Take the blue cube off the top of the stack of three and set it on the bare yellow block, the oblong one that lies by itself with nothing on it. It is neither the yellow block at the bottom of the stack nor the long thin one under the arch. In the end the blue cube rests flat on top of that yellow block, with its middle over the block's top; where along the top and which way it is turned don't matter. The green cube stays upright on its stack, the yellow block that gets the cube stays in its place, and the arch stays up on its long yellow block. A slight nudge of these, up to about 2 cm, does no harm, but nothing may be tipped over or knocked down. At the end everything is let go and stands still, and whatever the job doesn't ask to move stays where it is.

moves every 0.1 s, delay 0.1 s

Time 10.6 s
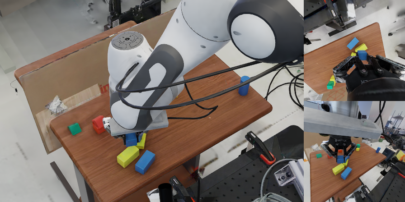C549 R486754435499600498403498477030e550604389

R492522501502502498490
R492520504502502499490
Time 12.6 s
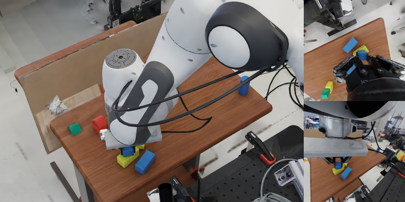C549 R483765435500600500402500478030e544611392

R501498499
R501498499
R501498499
R501498499
R501498499
R501498499500500500526
R501498499500500500526
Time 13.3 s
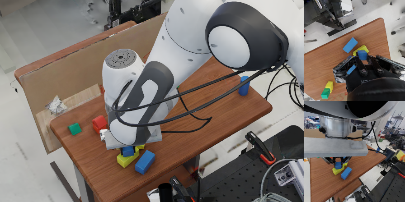C549 R484765435500600500402500478030e544611392

R501498499500500500526
R501497499500500501518
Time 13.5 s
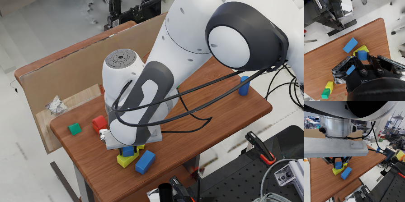C549 R484765434501600500402501478041e544611392

R501485500500500501509
R501473499
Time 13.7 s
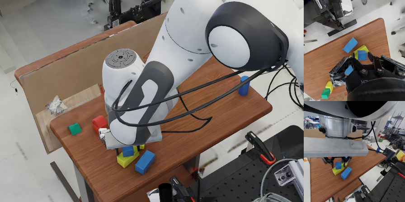C549 R484764435501600500402500478055e544611392

R502452499
R502435497
